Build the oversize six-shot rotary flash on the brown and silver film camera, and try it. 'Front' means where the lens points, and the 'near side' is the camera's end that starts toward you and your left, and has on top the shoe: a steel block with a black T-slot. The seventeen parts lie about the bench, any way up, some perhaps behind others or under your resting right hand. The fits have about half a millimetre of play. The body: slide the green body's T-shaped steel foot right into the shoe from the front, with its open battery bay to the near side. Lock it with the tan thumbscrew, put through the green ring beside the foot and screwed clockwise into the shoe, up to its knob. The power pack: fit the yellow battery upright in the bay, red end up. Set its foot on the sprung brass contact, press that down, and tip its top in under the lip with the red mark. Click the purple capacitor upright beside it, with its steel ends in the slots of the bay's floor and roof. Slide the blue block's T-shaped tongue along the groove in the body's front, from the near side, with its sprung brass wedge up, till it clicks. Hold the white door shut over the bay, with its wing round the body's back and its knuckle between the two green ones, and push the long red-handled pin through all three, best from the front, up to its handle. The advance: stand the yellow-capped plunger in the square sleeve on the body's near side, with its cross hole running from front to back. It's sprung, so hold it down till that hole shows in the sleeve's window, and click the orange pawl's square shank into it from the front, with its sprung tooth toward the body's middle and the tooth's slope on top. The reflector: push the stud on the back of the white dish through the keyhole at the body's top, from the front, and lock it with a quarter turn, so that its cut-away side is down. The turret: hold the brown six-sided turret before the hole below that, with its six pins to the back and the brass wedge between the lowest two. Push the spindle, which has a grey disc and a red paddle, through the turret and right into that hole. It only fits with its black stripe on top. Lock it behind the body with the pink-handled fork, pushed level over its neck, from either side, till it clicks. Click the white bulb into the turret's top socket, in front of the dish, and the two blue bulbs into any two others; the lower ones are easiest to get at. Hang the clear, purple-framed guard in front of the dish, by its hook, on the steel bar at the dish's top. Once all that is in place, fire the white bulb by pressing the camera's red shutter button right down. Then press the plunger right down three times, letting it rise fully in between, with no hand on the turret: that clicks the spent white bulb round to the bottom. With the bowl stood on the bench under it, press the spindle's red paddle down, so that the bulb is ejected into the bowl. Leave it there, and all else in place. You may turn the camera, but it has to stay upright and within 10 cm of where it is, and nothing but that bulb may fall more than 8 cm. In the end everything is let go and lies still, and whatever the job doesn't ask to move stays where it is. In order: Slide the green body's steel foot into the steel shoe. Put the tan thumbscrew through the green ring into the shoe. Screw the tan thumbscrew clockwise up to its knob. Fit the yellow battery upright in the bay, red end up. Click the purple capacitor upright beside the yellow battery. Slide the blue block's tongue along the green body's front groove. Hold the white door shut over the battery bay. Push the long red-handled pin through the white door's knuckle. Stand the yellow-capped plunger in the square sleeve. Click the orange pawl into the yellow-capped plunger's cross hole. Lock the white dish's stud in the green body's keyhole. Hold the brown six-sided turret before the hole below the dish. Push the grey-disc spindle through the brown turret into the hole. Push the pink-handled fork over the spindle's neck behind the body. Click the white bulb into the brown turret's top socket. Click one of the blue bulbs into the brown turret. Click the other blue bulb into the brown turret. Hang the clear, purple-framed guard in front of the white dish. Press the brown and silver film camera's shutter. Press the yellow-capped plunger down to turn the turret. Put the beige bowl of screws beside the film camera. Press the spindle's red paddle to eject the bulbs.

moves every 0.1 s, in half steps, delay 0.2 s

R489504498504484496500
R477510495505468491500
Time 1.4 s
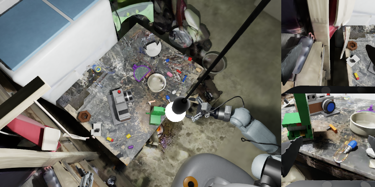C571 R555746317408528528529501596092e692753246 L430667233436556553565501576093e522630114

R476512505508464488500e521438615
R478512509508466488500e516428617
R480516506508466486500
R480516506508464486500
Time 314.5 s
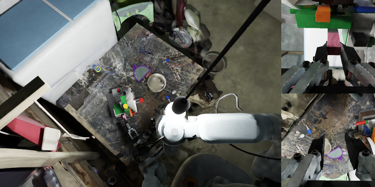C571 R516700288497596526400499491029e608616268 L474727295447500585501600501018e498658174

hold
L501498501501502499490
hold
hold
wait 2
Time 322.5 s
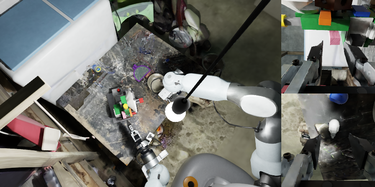C571 R549761345520596520430500572042e599638294 L478727292447500585502600501031e497658172

hold
R503524506500502500500
R507546510499504501500
R514560511497506500500
R514556511497506500500
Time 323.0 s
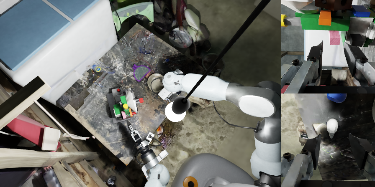C571 R550765346520596520431499572042e598639295 L478727292447500585502600501031e497658172

R509536505
R506520503e487506499
R501512501e487500493
R503508503
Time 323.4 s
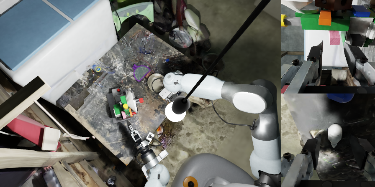C571 R551772348520596518433500574042e597643298 L478727292447500585502600501031e497658172

R503504500
R500502500500500500460
R500502500500500500460
R500502500500500500468
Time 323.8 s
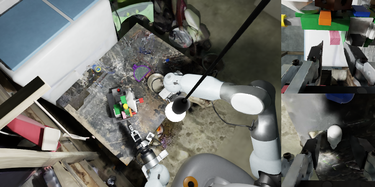C571 R552773348521596518433500574033e596643298 L478727292447500585502600501031e497658172

R501502499500500500482
R501502499500500500482
R501502499500500500482
R501490499
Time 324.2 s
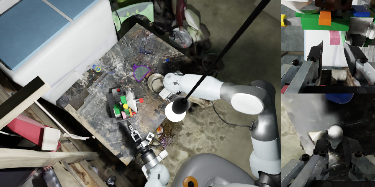C571 R551773348520596519433500574019e596643297 L478727292447500585502600501031e497658172

R503478497
R501458499
R501446499
R500464500
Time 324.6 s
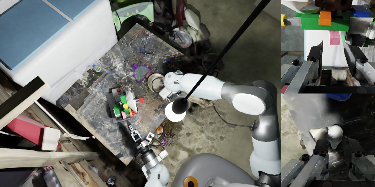C571 R552769348521596518433500575019e597641297 L478727292447500585502600501031e497658172

R500488500
R503502497
R503502497
hold
